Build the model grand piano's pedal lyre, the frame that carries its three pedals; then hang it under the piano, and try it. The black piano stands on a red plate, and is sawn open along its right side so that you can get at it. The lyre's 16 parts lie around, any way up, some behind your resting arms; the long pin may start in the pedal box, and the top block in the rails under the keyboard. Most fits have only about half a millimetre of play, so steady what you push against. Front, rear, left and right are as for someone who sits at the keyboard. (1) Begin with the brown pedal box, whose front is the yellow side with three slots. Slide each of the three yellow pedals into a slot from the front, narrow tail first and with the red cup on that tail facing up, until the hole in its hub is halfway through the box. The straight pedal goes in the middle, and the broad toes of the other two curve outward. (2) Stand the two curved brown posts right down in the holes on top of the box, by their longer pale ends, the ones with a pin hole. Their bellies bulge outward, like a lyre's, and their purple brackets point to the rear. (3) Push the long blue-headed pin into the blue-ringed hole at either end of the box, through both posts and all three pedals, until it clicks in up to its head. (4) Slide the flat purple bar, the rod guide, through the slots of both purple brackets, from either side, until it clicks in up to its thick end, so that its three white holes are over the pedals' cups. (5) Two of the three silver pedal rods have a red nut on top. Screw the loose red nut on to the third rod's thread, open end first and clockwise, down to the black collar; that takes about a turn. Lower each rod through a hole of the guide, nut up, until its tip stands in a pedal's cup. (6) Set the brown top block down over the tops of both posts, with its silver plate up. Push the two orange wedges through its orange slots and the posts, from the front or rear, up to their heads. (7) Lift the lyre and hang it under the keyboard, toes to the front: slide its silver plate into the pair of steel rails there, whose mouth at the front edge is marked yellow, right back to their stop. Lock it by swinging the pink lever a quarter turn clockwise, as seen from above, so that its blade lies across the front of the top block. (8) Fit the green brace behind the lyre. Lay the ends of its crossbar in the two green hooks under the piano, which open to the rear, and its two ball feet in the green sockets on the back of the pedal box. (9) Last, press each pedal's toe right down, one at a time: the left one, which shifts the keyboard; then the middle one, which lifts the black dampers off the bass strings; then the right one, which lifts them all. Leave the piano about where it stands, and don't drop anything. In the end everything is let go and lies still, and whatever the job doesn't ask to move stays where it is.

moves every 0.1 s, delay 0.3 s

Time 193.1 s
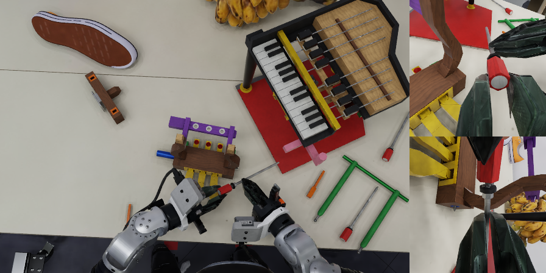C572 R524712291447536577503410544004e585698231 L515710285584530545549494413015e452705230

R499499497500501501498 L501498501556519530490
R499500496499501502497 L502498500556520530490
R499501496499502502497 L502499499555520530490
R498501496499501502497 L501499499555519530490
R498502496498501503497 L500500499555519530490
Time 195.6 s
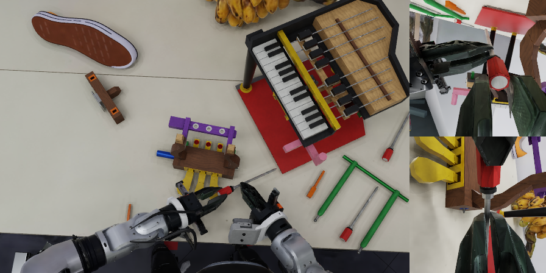C572 R523714289448537577510413548004e582702226 L516710285584530546448518583015e438680243

R503502502 L500500500500500500520
R502502501 L500501501500500500520
R504503502 L500500501500500500515
R507505503498503498498
R507505502498503498498 L500498501
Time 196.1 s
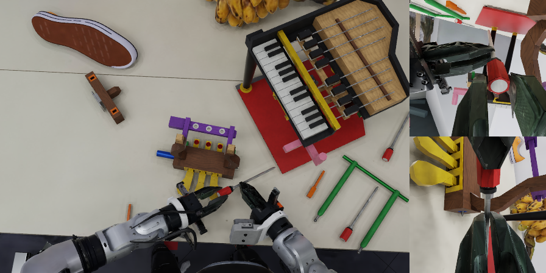C572 R523714289445534576510412547004e583701226 L516710285584530545448518584025e438680243

R507505502498503498498
R505504502
R503503501 L500500500481493489500
R502502501 L500500500461487478500
R502502500 L500499500448482471500
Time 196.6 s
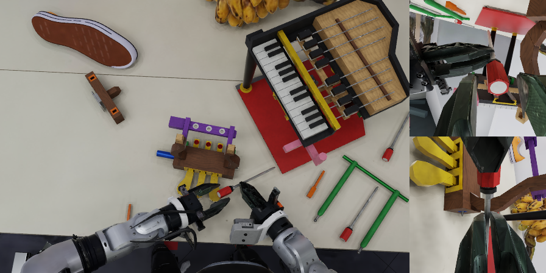C572 R523714290446535576511413547004e583701226 L516710285584530545448518584033e438680243

R501501500 L501498500445481469500
L502499499444481468500
Re497503495 L502499499443481467500
Re496504495 L501499499443480467500
L501499499443481468500
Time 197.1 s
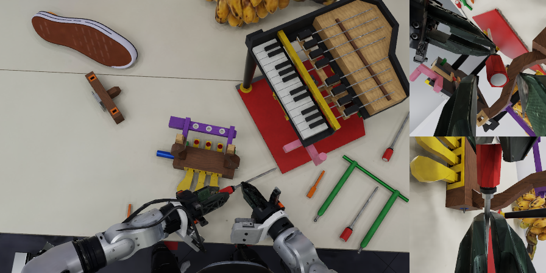C572 R524715290447536576510413548004e583701226 L515710285584530545450575542033e438681242

L502498499444481468500
L502498499444481468500
L502498499444480468500
L501498499444481468500
L501498498444481467500
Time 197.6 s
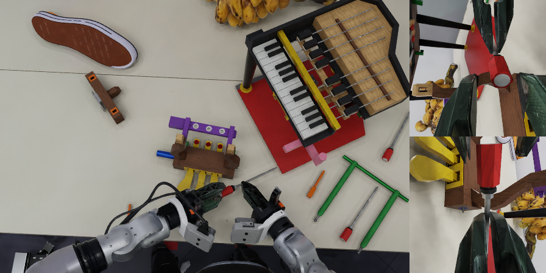C572 R524715290447536577510413548004e582702225 L515710285584530546497585448033e438684240

L501497499444481467500
Re496504495 L502497499445481467500
Re496504494 L502497499445481468500
L501498499444481468500
L500498500444480468500
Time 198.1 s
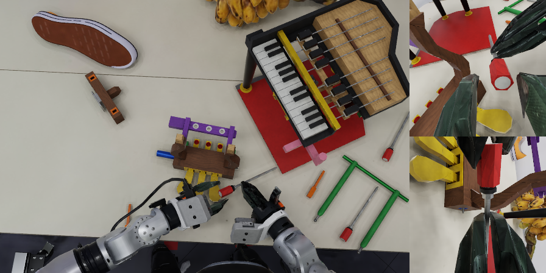C572 R524715290447536577510413548004e582702224 L515710285584530545542518411033e439687238

L500498500444480468500
L501497500444480468500
L501497500463487478500
L497494500485495489500
L491498502e497497500
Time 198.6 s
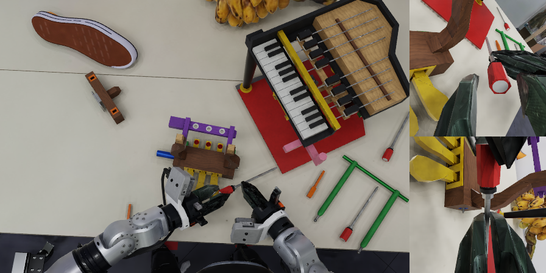C572 R524714290447536577510413548004e581703223 L516711285583531546553431451033e441691236

hold
L501498499
L503498499
L501499499
hold
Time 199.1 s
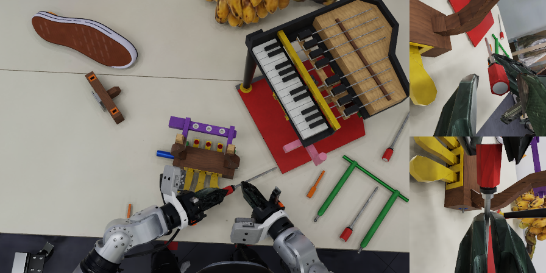C572 R524714290447536577510413548004e581703223 L515710286583530546546416472034e447702232

hold
hold
hold
R499498501501500499497
R499496501501500497497
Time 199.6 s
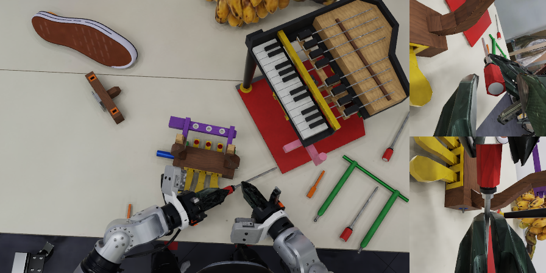C572 R524714290447536577510413548004e581703223 L516709286584529546545415472034e448702232

R498495501502500496497
R496493501502500497497
R497495500 L500500500500500500466e505505499
R498496500 L500500500500500500466e505505499
R499498499 L499500501500500501481
R498499499 L500500501500500501485
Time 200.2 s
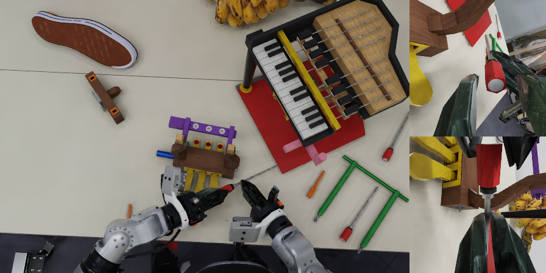C572 R523713291449537578507412546004e580704225 L516709285584529545544415472020e448702232

R499499499 L501499501500500500485
R499498499 L500499500500499500485
R497498498 L500499500
R495498498
R496498498
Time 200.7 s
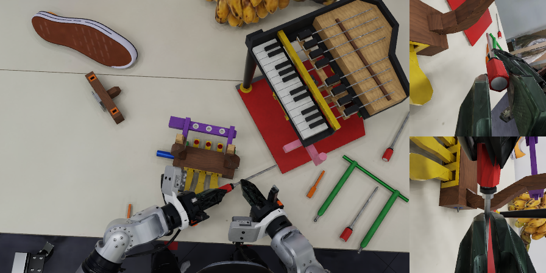C572 R523713291449537578506412546004e580704225 L516710285584530545545415472015e448703232

R497498498e496503497
R497499498 L501500500519507510490
R496498498 L500500500538514521490
R496499498 L500501500551518530490
R496500498 L500502500554519532490
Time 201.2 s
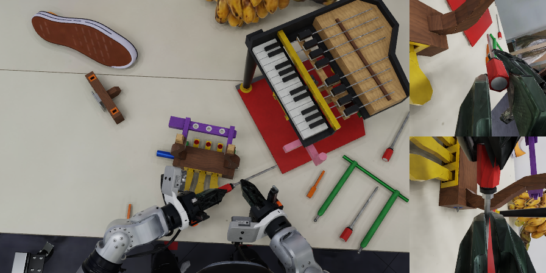C572 R523713291450537578507412546004e579704225 L516709285584529546546416470015e448703231

R496500498 L500501500555519532490
R497499497 L501501500556519532490
R497499498 L501500500556520531490
R498499498e495504495 L501500500556520531490
R498498498e494504494 L502500499556520531490
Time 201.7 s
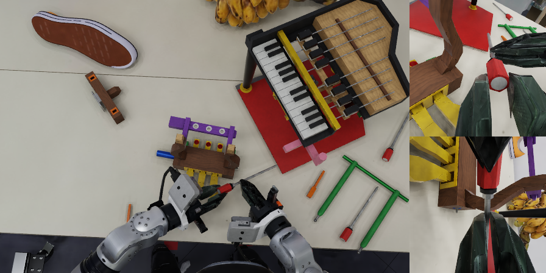C572 R523712291450537578507411546004e578705224 L515709286584529546552482417015e445699232

R498498498 L502500499556520531490
R498499499 L502501499556520532490
R498499499 L501501499555520531490
R498499498 L501501499555520531490e497493505
R499499497 L501502498555520531490e498495504
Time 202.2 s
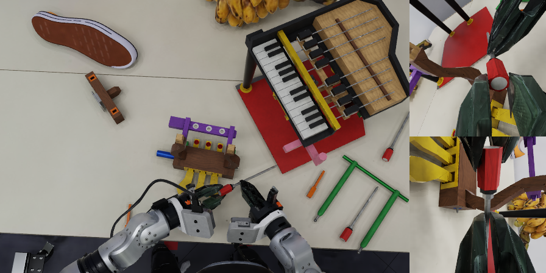C572 R523712290450537578507411546004e577706223 L515709285584530546514569429015e441693234

R499500498 L501502499556520531490
R498499498e493504493 L501501499556520532490
R498500498e493505493 L501501500556519532490
R498500499 L501501499555519532490
R497499500 L500501500555519531490
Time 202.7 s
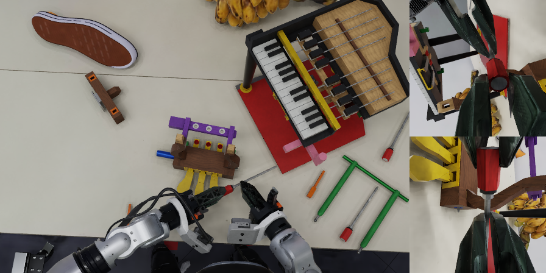C572 R523713290450537578506412546004e577706222 L516709285584529545464593506015e440690236

R496500500 L500501500556520531490
R497499500 L500501500537513521490
R497499499 L500501500518506511490
R497499499 L500501500505501503490
R498499499
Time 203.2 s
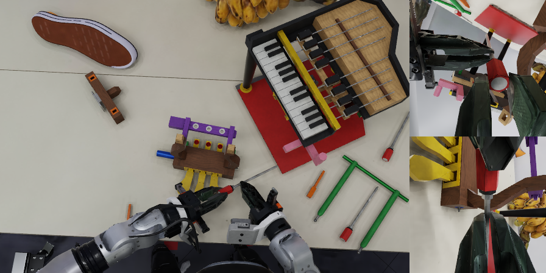C572 R523713290450537578506411546004e576707221 L516710285584530545446536576015e439687238

R498499499
R498499500
R498499499
R498499499
R498499499
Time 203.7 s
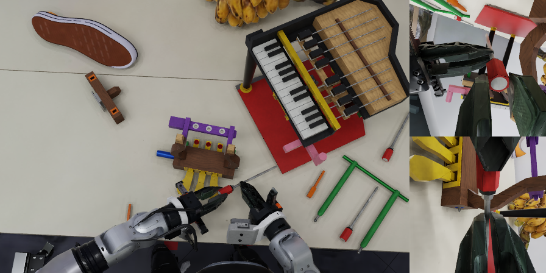C572 R523713290450537578506411546004e575707221 L516710285584530545447526581015e439687238

R498499499
R498499499
R498499499
R498499499
R498500501
R498501503500500500498
R497501504500500500514
R497502504500500500507
R499503506
R504507509498504498500
R505506508498504499500
R507504506499504499500 L502499497
R507503504499504499490 L502499497
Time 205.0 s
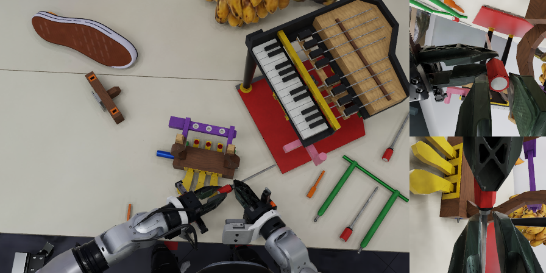C572 R519713290447536577505411545011e574708222 L515710286583530547446525580015e439687238

R508503505500504499490 L501499498
R506503504500503499500 L501500498
R506503504500503499500 L501500498
R506502504500503499500 L501500498
R506502503499503499497 L501500498
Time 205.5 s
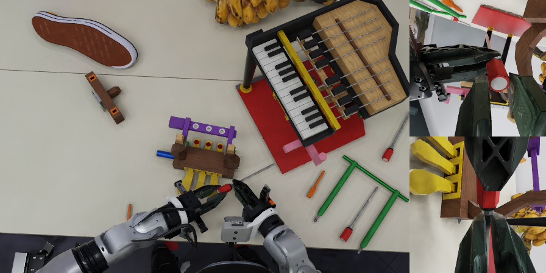C572 R519713291447537577505411546004e574708223 L515710286583530547446524580015e439687238

R505502503 L501500498
R505502503 L501499498
R505501503 L501499498
R504501503 L501499498
R504501503e497502497 L501499499
R504501502 L501499499
R505501503 L502499498
R505501503 L502499498
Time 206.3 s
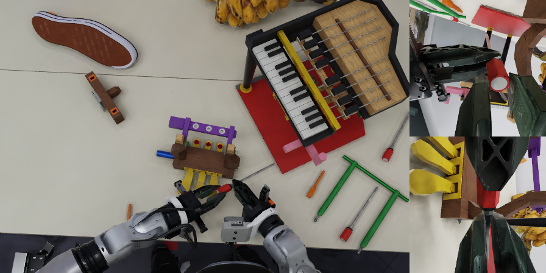C572 R519713291447537576505412546004e574708223 L515710286583530547445524580015e439687238

R505501503 L502499499
R505501503 L502499498
R505501502 L501499498
R504501502 L501499498
R505502503500501501497 L501499498
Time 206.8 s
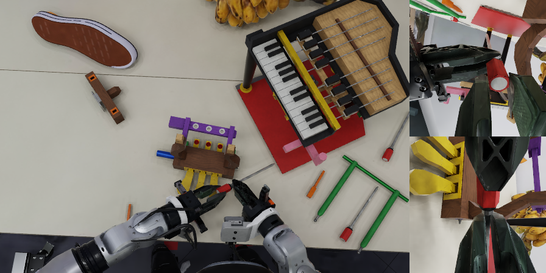C572 R519714291447537576505412546004e573709223 L515710286583530547445524580015e439687238

R506502504499500501497 L501499499
R505502504 L501499499500501500519
R506502504 L501499499500501500519
R506502503 L501500499500501500514
R504502502 L498501503
R503502501 L497501504
R503502501 L497501504
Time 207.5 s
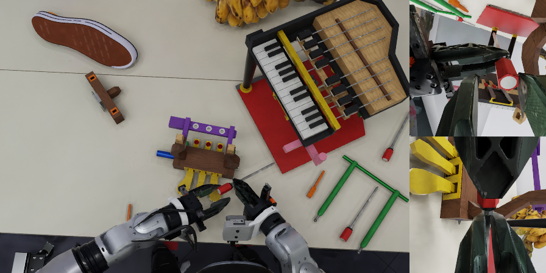C572 R520714291446537576506412547004e574708223 L516710284585529544448525582034e439687238

R502501501 L498501503
L498501503481492490500
L498501503462485480500
L498500502449481472500
L498500502446480471500
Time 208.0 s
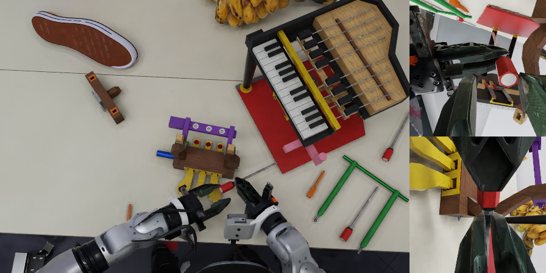C572 R521714292447537576507412547004e574708223 L516710284585530544448528581034e439687238

L499500502445480470500
L499500502444480470500
L497501503444480470500e501505496
Re496502496 L497501503445480470500
Re496502495 L498502502445480470500
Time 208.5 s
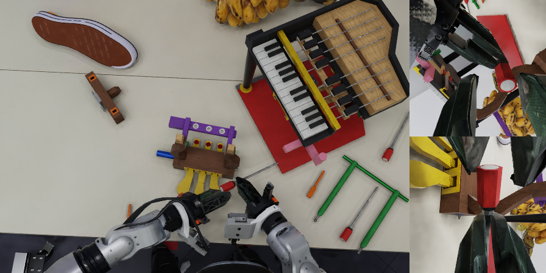C572 R521714292448537577507412547004e574708223 L517709284585529544459588522034e440690236

L498502501444481470500
R501502500 L498501500444481470500
L498501500444481471500
L499502499444482471500
L499502498445483470500
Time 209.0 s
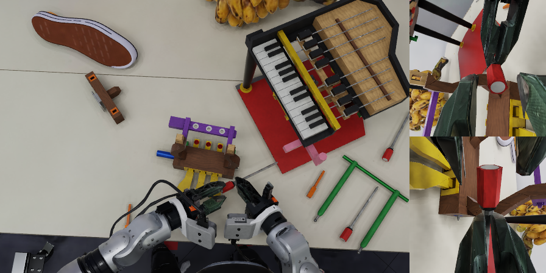C572 R521714292447537576506412547004e573708222 L516709285584528546513573433034e442695234

L500502497445483470500
L499502498445483470500
L500502497445483470500
L499502496444483470500
L500502495444484470500
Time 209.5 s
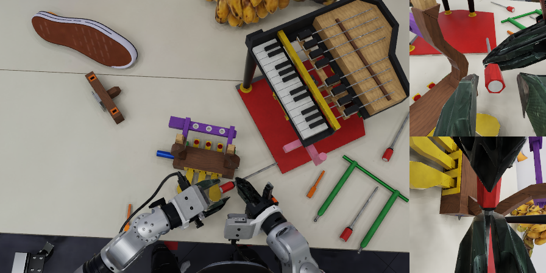C572 R521714292447537576506412547004e573709222 L516709286584528547552488415034e447701231

Re496502496 L500501494445485469500e518514496
Re496502496 L501499495464490479500e512509496
L501498496483497489500
L500499498496500497500
hold
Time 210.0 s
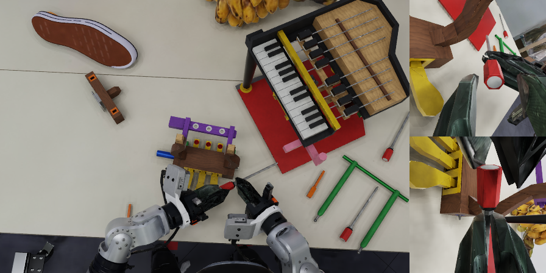C572 R521714292447537576506412547004e573709222 L515710286583530547550421464034e454707231

L501499498
L501499498
L502499498
L501499499
hold
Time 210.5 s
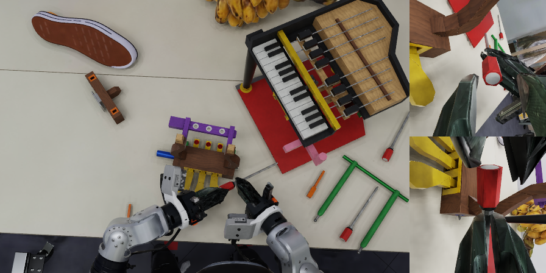C572 R521714292447537576506412547004e572709221 L515710286583530546546416473034e455708231

hold
hold
hold
R499498498
R497497497
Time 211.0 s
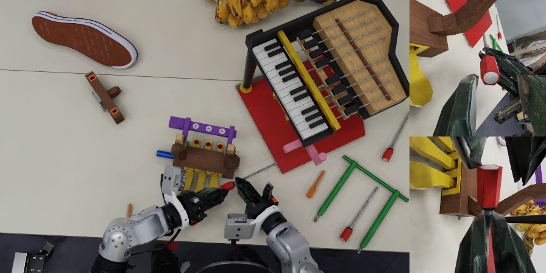C572 R521714292447537576506412547004e572709221 L515709286584530546545415473034e455708230

R495495495501499500497
R493494494
R495496496 L500500500500500500466
R497497498 L500500500500500500466
R498498498 L501499500500500500481
R498499498 L501499499500501499485
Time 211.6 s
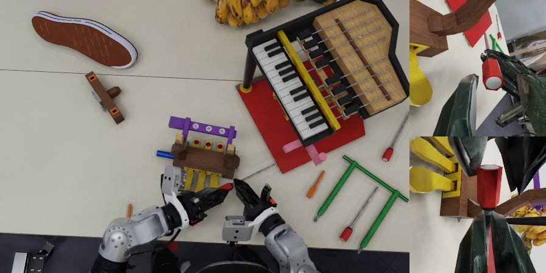C572 R520713291447537576505412547004e571709221 L515709286584530546545415473027e455708230

R498499498 L501499499500501499485
R498499498 L501499499500501499485
R498499498
R498499499
hold
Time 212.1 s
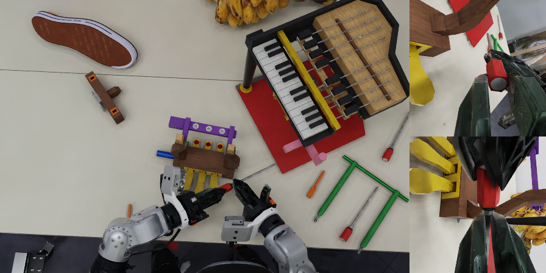C572 R520713291448537577505412547004e571710221 L515710286583530546545415473016e455708230

hold
L501499500518506510490
R499499500 L501499500536513520490
R499499499 L500500500549517528490
L500501500551518530490
R499500499500499499497 L501501500552517530490
L501500500552518529490
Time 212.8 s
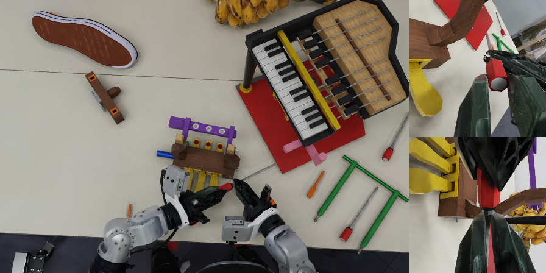C572 R520712291448537577506411546005e571710221 L515709286584529546552431449016e454707231

Re494502497 L501499500553518529490
R500499499e494503496 L501499500553518529490
L502498500554518528490
L502499500553518528490
R500500500500501500497 L502499500553519529490
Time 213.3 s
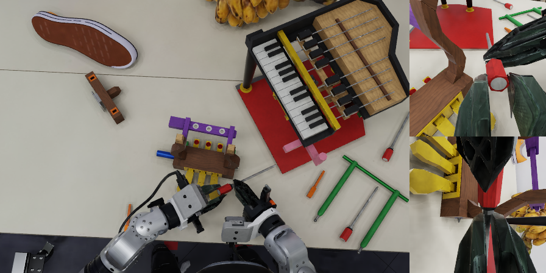C572 R520713290448537577506412547005e570710220 L515709285584530546541520411016e446701231

R500499499 L502499500554519529490
L502499499536513519490
L501500498518507509490
L501499499506502502490
L500498499503502501490
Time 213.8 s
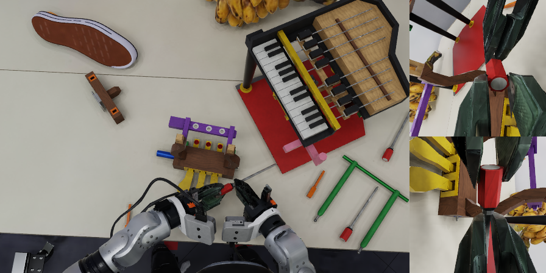C572 R520713291448537577505411546005e569710220 L516709286584530546503581441016e442695233

L500498499503501501490
Le502503498
hold
R500500500
hold
